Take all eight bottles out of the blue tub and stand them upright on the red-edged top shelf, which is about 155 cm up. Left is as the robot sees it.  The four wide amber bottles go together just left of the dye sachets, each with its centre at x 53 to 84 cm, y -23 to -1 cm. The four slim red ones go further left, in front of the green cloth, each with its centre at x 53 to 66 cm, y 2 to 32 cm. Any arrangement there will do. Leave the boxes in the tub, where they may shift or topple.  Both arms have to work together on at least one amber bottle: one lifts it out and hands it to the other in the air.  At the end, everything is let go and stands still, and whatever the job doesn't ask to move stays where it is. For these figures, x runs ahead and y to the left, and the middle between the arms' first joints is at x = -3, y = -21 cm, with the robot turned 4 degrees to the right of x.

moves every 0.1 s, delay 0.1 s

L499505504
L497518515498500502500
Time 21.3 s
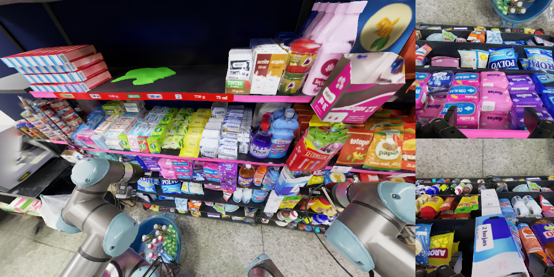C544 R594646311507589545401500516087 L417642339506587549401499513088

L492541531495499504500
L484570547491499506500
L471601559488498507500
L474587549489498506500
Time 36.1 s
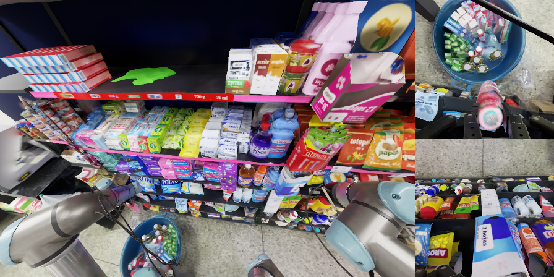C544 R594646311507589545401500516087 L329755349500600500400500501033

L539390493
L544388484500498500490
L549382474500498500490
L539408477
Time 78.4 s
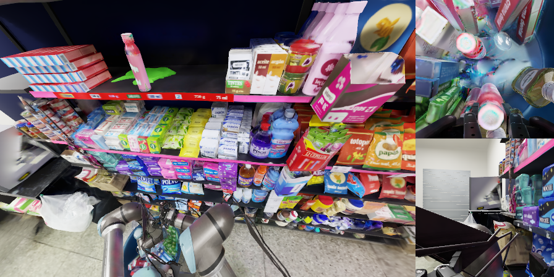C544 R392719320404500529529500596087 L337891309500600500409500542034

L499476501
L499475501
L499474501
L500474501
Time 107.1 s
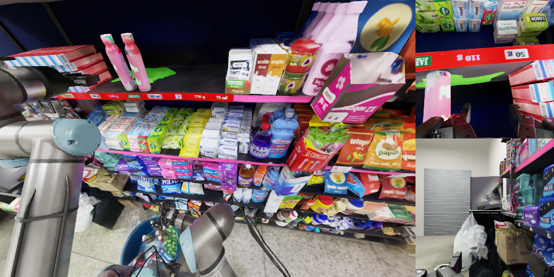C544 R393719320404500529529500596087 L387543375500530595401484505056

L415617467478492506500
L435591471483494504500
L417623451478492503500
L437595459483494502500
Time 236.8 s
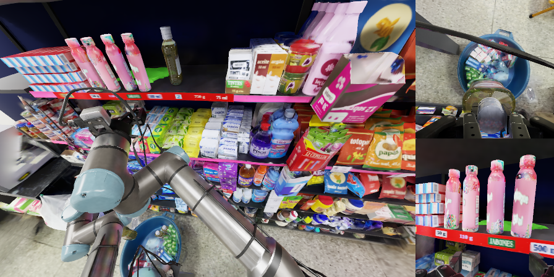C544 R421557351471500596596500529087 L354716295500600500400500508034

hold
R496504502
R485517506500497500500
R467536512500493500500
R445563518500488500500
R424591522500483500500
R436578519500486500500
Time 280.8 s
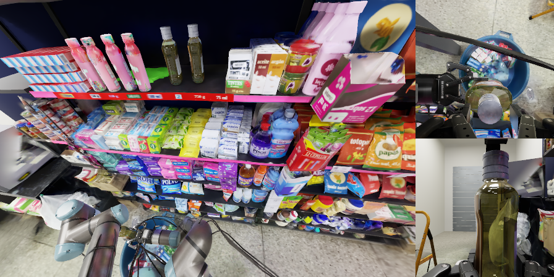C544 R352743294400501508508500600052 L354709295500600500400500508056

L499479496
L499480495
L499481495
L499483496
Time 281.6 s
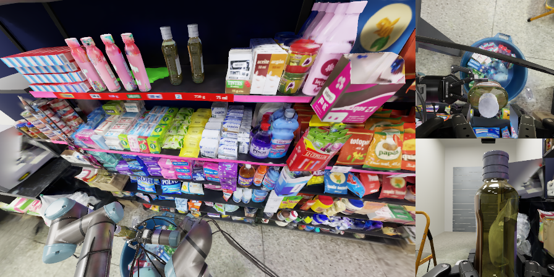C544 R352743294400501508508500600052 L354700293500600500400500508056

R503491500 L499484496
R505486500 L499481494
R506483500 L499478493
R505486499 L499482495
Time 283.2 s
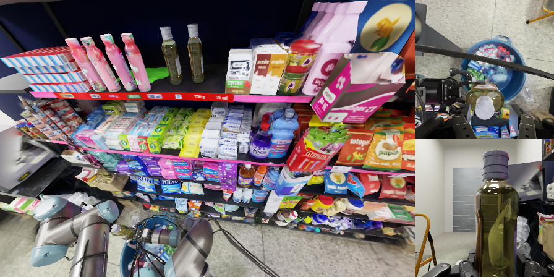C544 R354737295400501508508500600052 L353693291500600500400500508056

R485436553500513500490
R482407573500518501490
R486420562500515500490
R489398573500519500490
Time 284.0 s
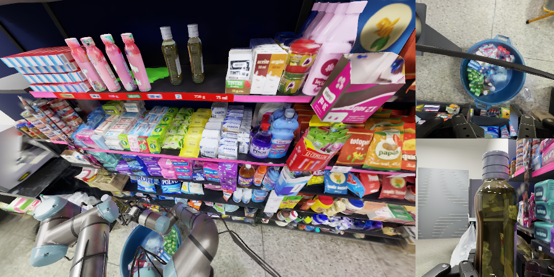C544 R349695325406501535535500594052 L353693291500600500400500508056

R520371566500523500490
R518400549500517500490
R533368558500523500490
R528397543500518500490
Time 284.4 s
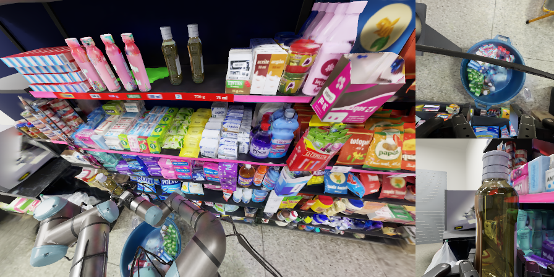C544 R353668339414501550550500586052 L353693291500600500400500508056

R547364548500524500490
R539394535500518500490
R560363537500524500490
R549393527500518501490
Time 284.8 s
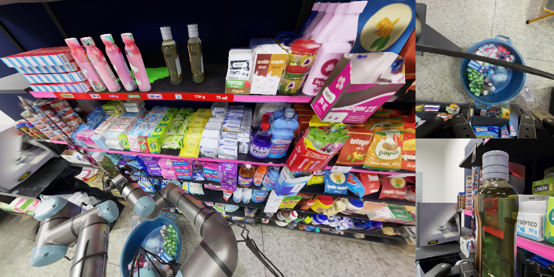C544 R362639350424501565565500576052 L353693291500600500400500508056

R572365526500524501490
R558396518500518501490
R582370514500523500490
R566400508500518500490
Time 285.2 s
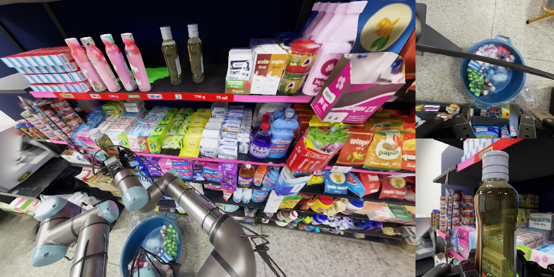C544 R375614355434500576576500566052 L353693291500600500400500508056

R589378502500522500490
R570407499500517500490
R593389492500521500490
R572416491500516500490
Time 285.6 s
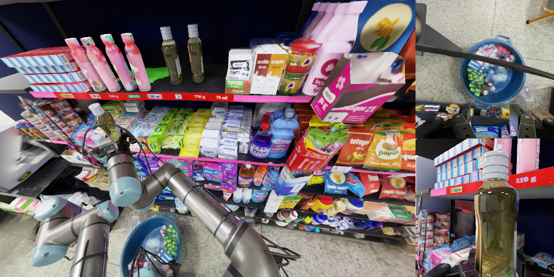C544 R395584356449500586586500551052 L353693291500600500400500508056

R592402484500520500490
R571426486500515500490
R588416479500517500490
R597413472500518500490
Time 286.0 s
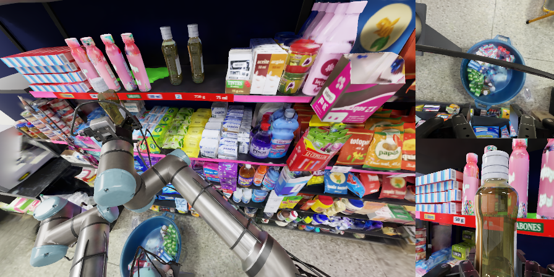C544 R415563353462500593593500538052 L353693291500600500400500508056

R579431476500515500490
R580433473500515500490
R571444474500513500490
R558456478500511500490
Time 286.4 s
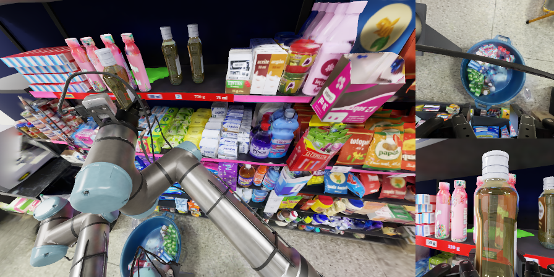C544 R435546347475500597597500525052 L353693291500600500400500508056

R541469484500507500490
R525481491500505500490
R513490495
R506495498
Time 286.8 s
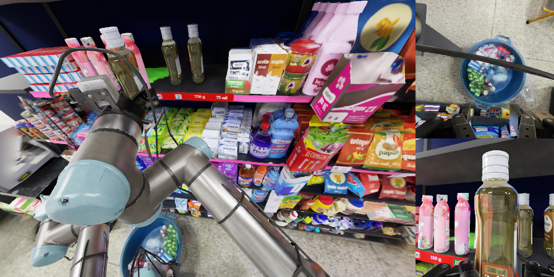C544 R445538343481500598598500519052 L353693291500600500400500508056

R503498499
hold
hold
hold
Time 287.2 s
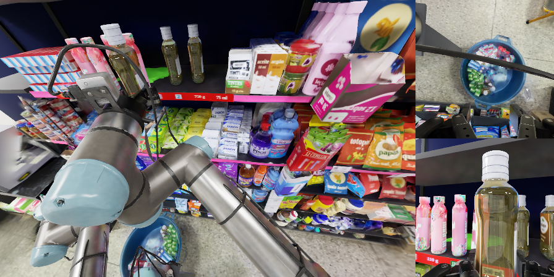C544 R446538343482500598598500518052 L354693291500600500400500508056

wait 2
R511501521500505500490
R541504563500518500490
R574509602500531500490
R568510593500529499490
R570511587500528500490
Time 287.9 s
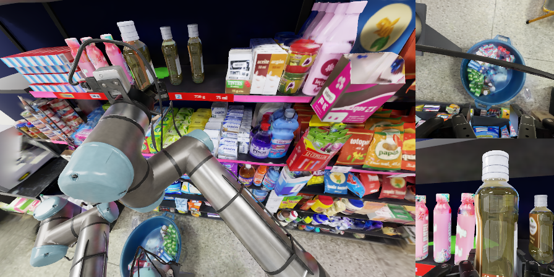C544 R456538358497500600600500503052 L354693291500600500400500508056

R549509558500519499490
R532507537500512500490
R518505521499507500490
R509504511499503500490
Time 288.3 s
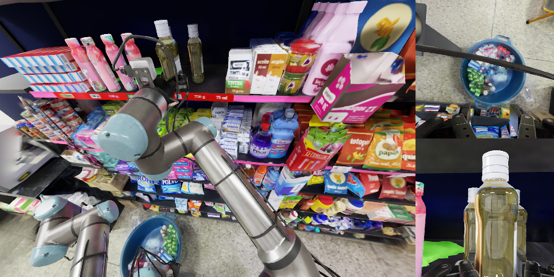C544 R466540370512500599599500488052 L354693291500600500400500508056

R504503507
R502503504
R501502503
R500502502
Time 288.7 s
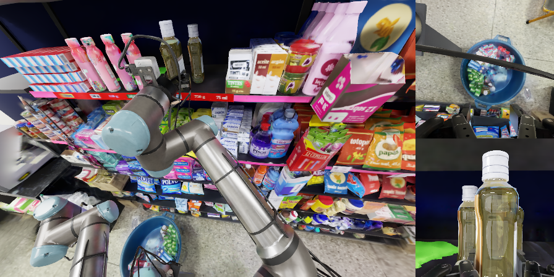C544 R468540372514501599599500486052 L354693291500600500400500508056

hold
hold
hold
hold
hold
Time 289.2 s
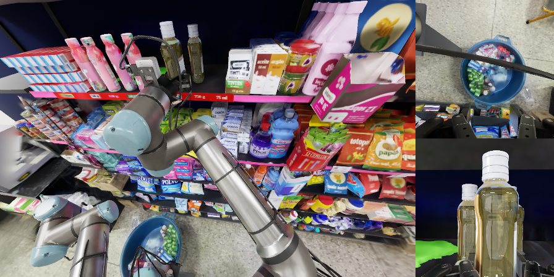C544 R468541373513501599599500487052 L354693291500600500400500508056

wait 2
L499501502
L496503507
L492506516
L487510527501499500500
L483515539501498500500
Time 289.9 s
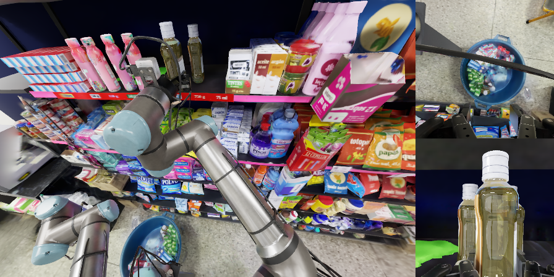C544 R468541373513501599599500487052 L352694293500600500400500508056

L478522551501497500500
L475530561500496500500
L471540571500496500500
L469551579500495500500
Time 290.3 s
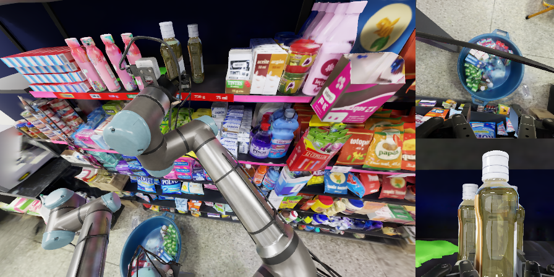C544 R468541373513501599599500487052 L347700306500600500400500506056

L468562586500495500500
L468575591500494500500
L470588593500494500500
L478572571500495500500
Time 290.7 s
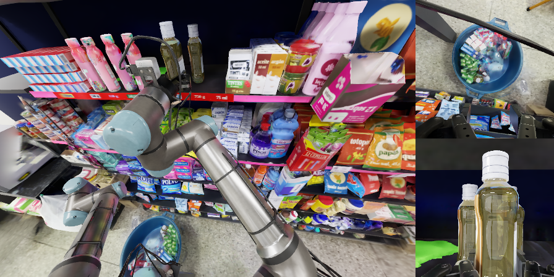C544 R468541372513501599599500487052 L339715326500600500400500501056

L480583571500495500500
L483595570500495500500
L485614573500494500500
L489594557500495500500
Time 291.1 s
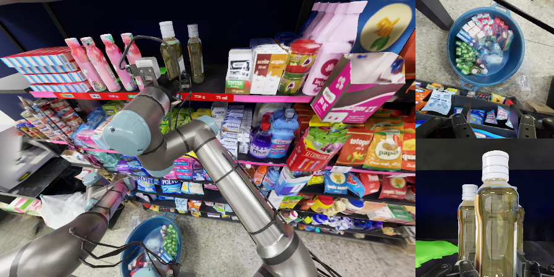C544 R468541372513501599599500487052 L335733342500600500400500497056

L492608554500494500500
L497620549500494500500
L499598537500495500500
L502614534500495500500
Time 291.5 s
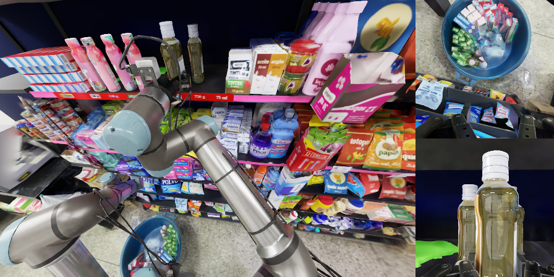C544 R468541372513501599599500487052 L332762357500600500400500492056

L507627528500495500500
L507603521500496500500
L511618515500495500500
L516628507500495500500
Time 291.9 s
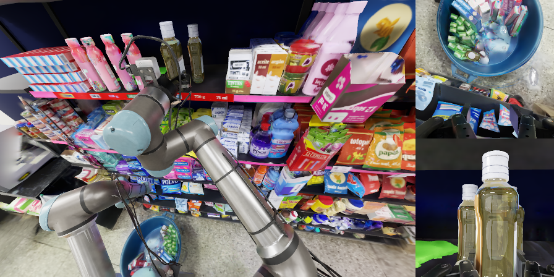C544 R468541372513501599599500487052 L333789363500600500401500488056

L514603503500496500500
L518615496500495500500
L522622487500495500500
L527632477500494500500
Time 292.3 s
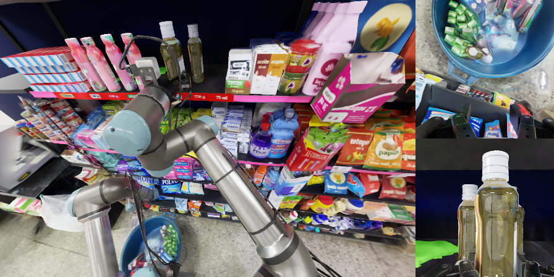C544 R468541372513501599599500487052 L337817364500600500401500484056

L523605479501495500500
L526606471501495500500
L527603464500496500500
L530605457500496500500
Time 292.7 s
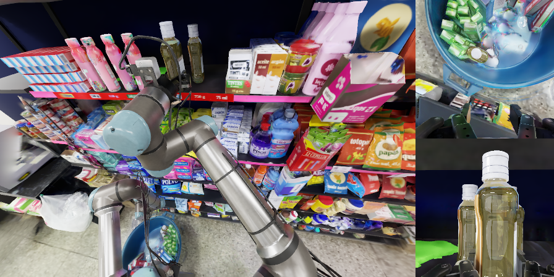C544 R468541372513501599599500487052 L343844358500600500402500480056

L531603451500496500500
L530596449500496500500
L528584450500496500500
L525570455500496500500
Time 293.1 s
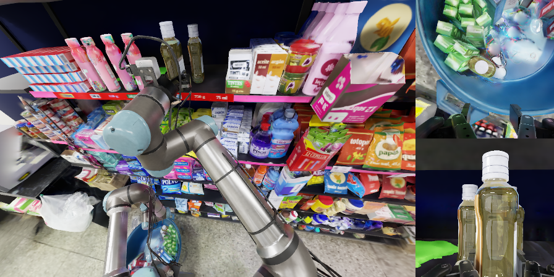C544 R468541372513501599599500487052 L350868346500600500403500477056

L520554462
L515538472
L510524481
L506514489
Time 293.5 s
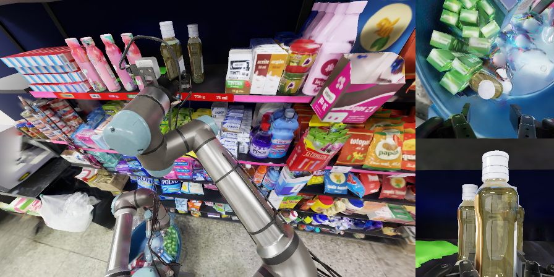C544 R468541372513501599599500487052 L354880338500600500403500474056

L503507495
L502504498
L501502499
hold
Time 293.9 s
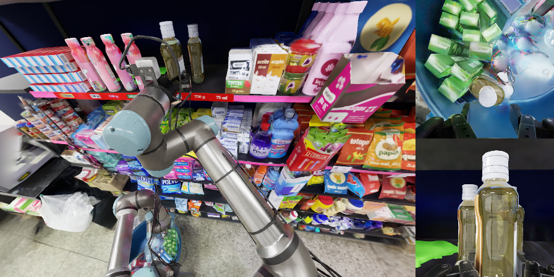C544 R468541372513501599599500487052 L355882336500600500403500474056

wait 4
R500500502 L500503501
R500500504 L500508501
R501500506 L500512500
R501500508 L500515499
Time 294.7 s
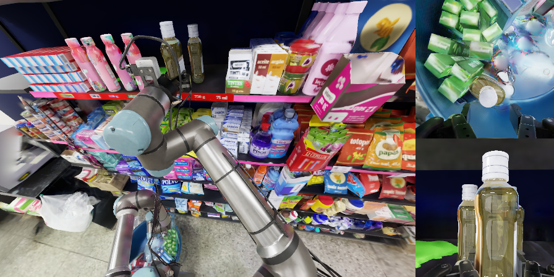C544 R468540373513501599599500487052 L355884337500600500403500474056

R501501509 L500516499
R501501510 L500517499
R501501510 L500517499
R501501510 L500517499
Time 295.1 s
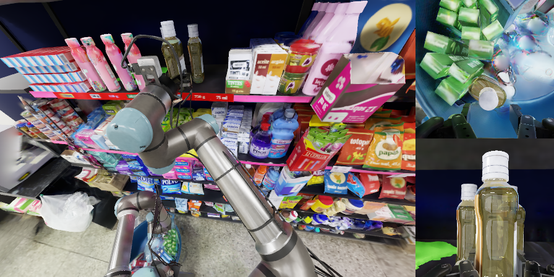C544 R469541375513501599599500487052 L355887336500600500403500474056

R501501510 L500517499
R501501510 L500517499
R500501510 L500517499
R500501510 L500517499
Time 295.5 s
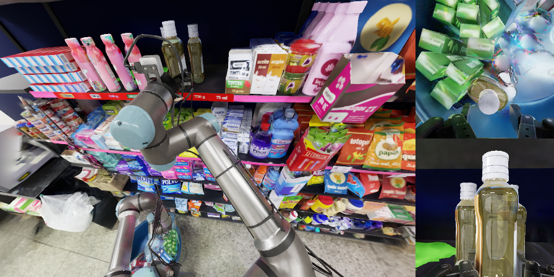C544 R469541377513501599599500487052 L355891336500600500403500474056

R500501510 L500517499
R501501510 L500518499
R501501510 L500518499
R501501510 L500518500
